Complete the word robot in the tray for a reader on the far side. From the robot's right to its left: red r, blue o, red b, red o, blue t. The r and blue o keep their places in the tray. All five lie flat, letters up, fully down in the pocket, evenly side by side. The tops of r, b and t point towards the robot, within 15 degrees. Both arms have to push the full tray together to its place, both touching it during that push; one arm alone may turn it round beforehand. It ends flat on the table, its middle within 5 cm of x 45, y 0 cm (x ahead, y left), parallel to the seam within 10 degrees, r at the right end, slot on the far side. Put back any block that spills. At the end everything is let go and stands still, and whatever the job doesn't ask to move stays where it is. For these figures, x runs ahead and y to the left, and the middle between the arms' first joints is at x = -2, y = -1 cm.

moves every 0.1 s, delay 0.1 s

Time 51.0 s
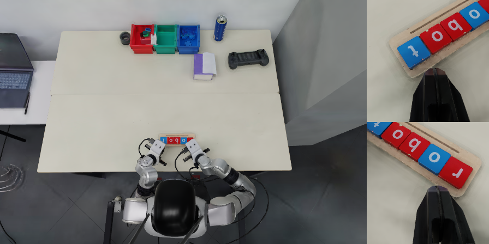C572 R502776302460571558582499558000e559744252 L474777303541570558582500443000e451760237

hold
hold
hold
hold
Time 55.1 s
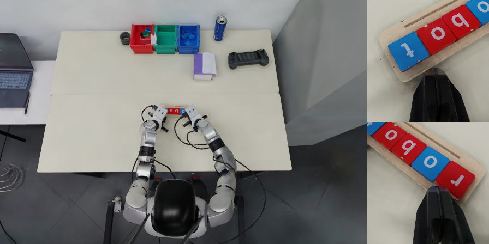C572 R501779343457569558581500559000e539733276 L475783343541571557582499442000e456746269

R503502499 L500498501
R503502500 L500498501
R502501500 L500498501
R502502499
R502501500
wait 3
R501497494 L501495495
R501493489 L501491490
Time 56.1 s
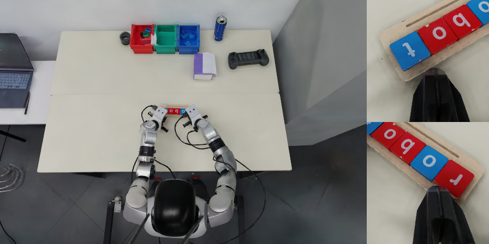C572 R502779343458570558581500559000e540733275 L474783343541571557582499443000e456746269

R506483484500500501531 L489479482501500499540
R509475483501499503531 L478470477502500499540
R515463484504498506540 L467463474503500499540
R517456482506497508540 L466463471504500499540
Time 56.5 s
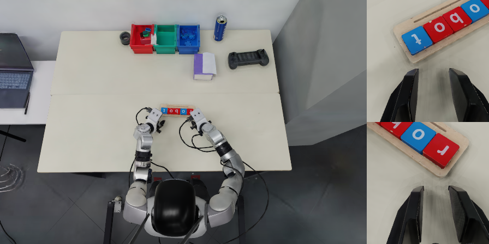C572 R510778337463573558583497556033e549734271 L468775337542569559582498443038e451749265

R517458482506497508540 L471470474503500499538
R513460484506497508526 L478477479502500499522
R508466489506497507511 L485486486501500499507
R506470492505498507500 L488493490
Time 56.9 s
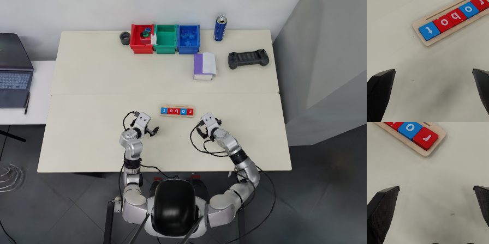C572 R521768329461570560583498556080e561731263 L459764330544566561581500442081e443750261

R500476496504498506500 L492499495
R498480499504498506500 L494501497
R494485501504498505500 L495503498
R494487503504499505500 L495503498
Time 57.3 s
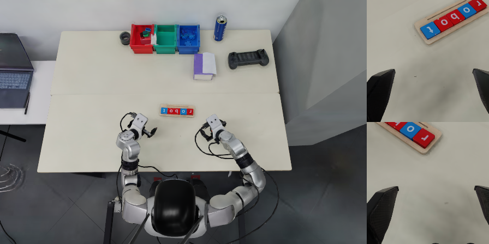C572 R524765326460569560582498557082e564729260 L457762328545565562581500441082e441750261

R492487504504499505500 L495504499
R493487504503499504500 L496504499
R493488504503499504500 L497503499
R494488504503499504500 L497503499
